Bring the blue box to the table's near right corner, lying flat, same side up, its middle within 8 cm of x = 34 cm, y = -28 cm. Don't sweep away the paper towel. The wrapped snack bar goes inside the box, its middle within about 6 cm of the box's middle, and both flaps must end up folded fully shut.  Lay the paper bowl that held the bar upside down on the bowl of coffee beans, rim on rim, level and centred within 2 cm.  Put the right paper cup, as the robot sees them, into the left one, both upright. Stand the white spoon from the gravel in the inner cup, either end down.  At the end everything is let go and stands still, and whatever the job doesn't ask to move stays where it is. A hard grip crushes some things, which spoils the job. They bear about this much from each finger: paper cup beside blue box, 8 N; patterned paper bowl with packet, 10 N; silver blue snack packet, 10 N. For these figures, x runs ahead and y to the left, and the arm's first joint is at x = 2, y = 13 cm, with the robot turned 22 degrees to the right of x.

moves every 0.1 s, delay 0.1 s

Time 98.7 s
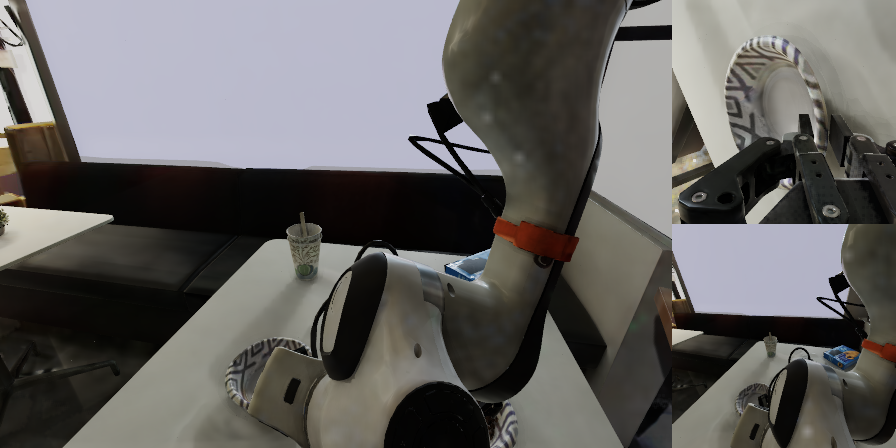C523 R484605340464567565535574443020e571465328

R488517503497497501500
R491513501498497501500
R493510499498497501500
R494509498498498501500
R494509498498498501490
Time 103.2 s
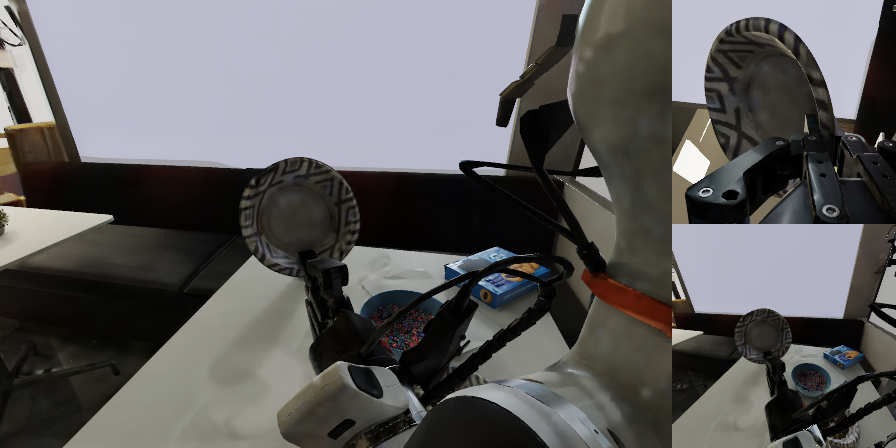C523 R492543345465468588488595529010e573462301

R536402508529518502500
R535409508528522499500
R533419507526528495500
R530426506525532492500
R527434504524536489500
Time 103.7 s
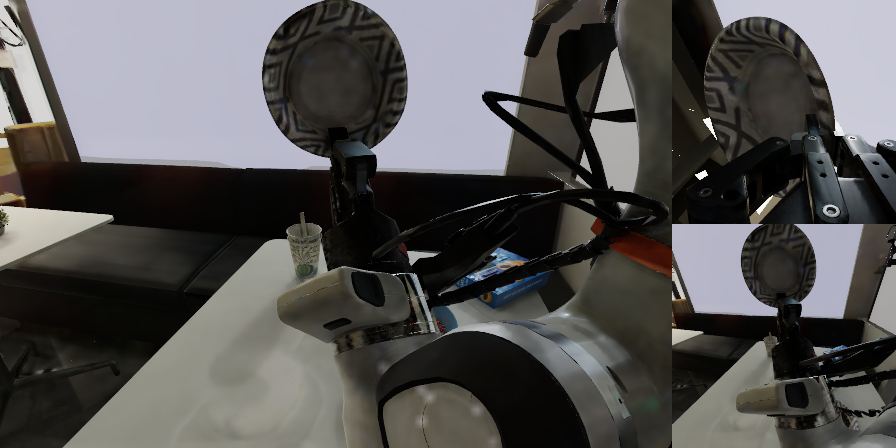C523 R503506348486434574492575566010e577456297

R524439503523539487500
R520444502522542486500
R517446501521544485500
R515449500520547485500
R513452499520549484500
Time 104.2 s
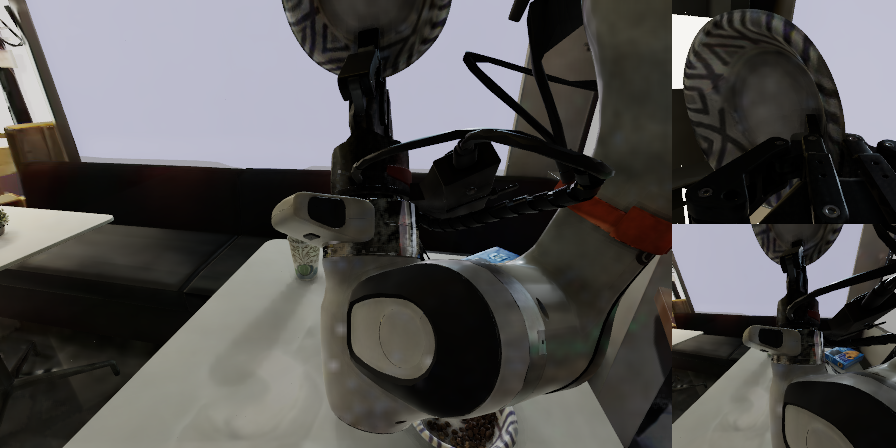C523 R512483349504414551535550579010e578455297

R513457498519549483500
R513462497519549482500
R514470496517549480500
R514475495515548478500
R515481494513548477500
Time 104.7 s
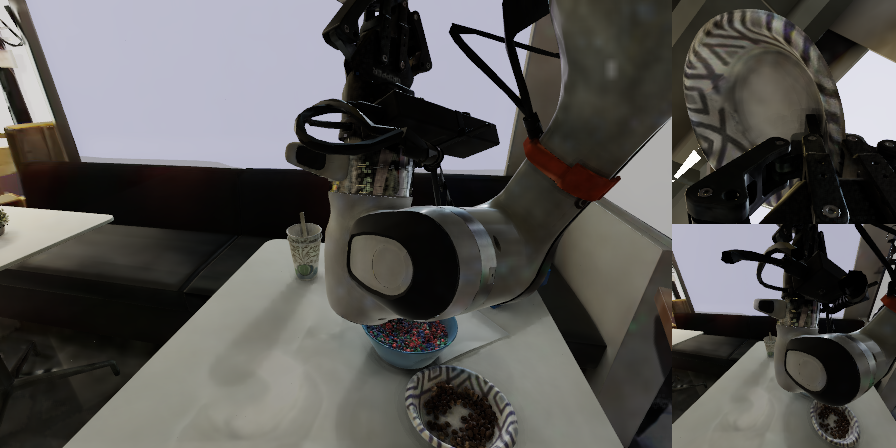C523 R516467350507403524582520553010e579453297

R516485493510547476500
R517492493506547475500
R517498495503547474500
R516507496498546472500
R516515497495546471500
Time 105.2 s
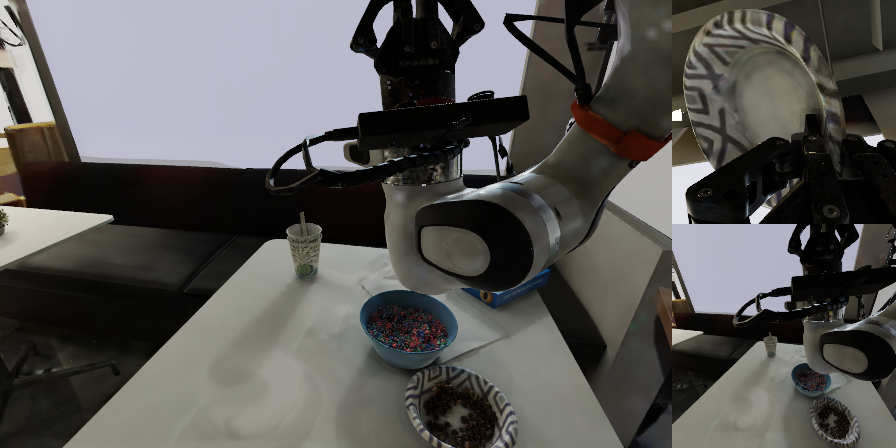C523 R520464348487401511599487502010e586448291

R517525497490546470500
R517532497488545470500
R519539498485544471500
R521544499483543472500
R522551498482540473500
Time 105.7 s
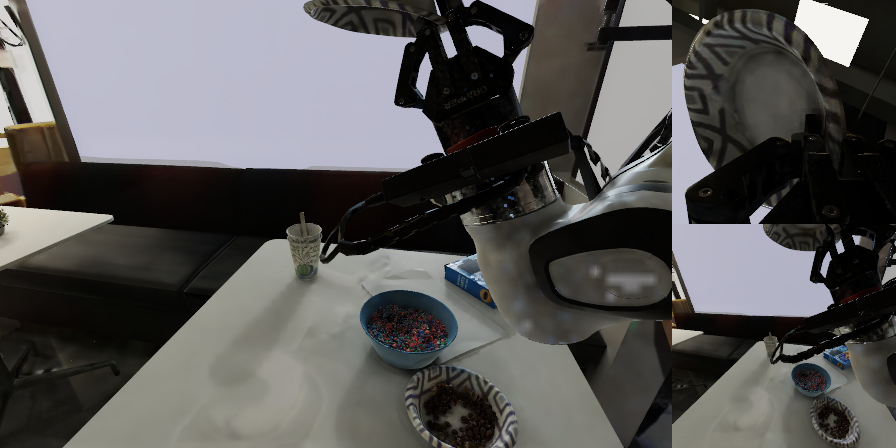C523 R524477345462414533576451458010e598439285

R522556497481537474500
R522564496479533476500
R522571495478530477500
R521582493476524480500
R520590492474521482500
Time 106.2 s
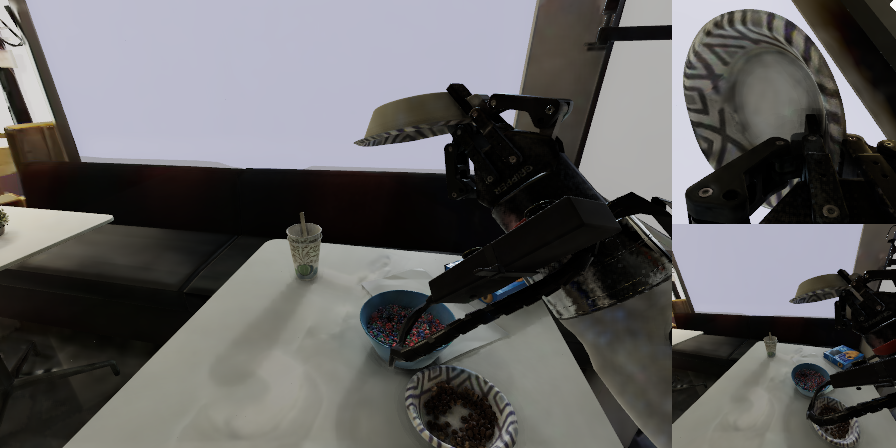C523 R532502343457440568537420453010e605435283

R520597491473518483500
R519603491474517484500
R518600492475516485500
R517596493477515485500
R514582494481514487500
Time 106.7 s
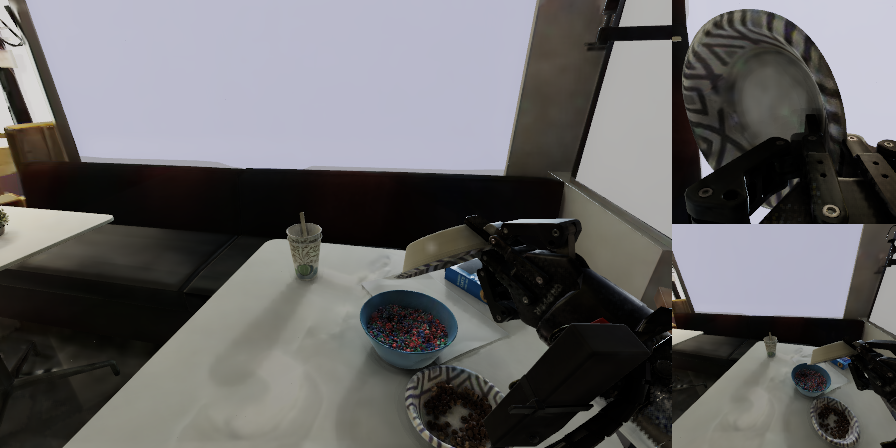C523 R540537339461478589513403481010e603439279

R512570495484512489500
R509551496488510491500
R507538497492509493500
R505524498495507495500
R504515498497506495500
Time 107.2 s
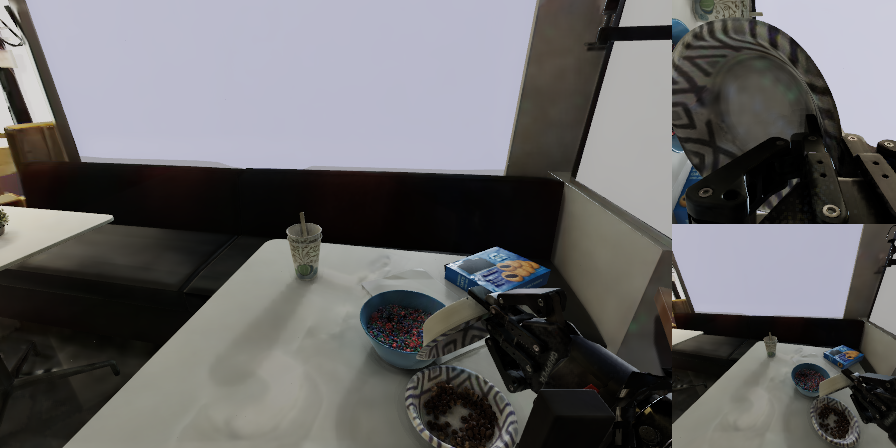C523 R544558337466497594503400499010e597444278

R504510498499506496500
R504508499499505496500
R504508499499505496500
R504508499499505496500
R502507499500504496500
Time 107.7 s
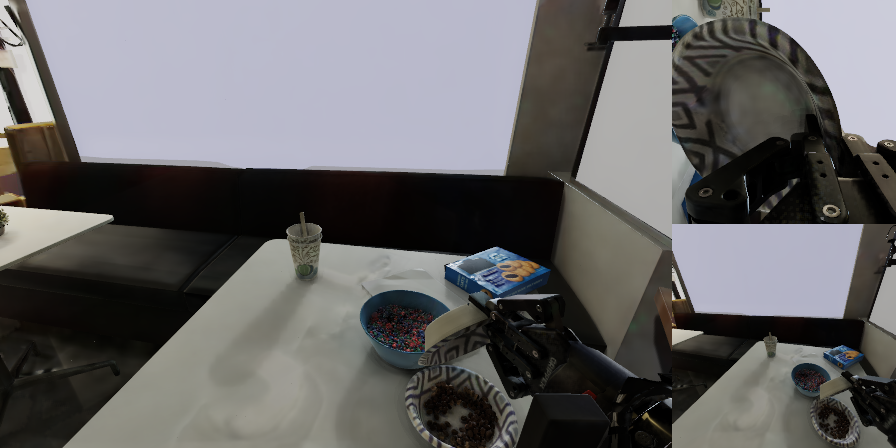C523 R544560337468499595502400500010e596445278

R500505499500503497500
R500503500
hold
hold
hold
